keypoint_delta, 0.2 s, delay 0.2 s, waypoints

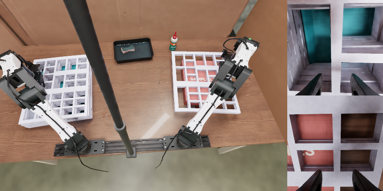R 449 761 534, -1 100 6, 100 1 -4, 38. L -595 778 476, 0 100 6, 99 -1 12, 35. Camera 873, -1 88 47, 100 1 0

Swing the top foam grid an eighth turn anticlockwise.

R489499501496499499505499499 L501500501465500495534499503
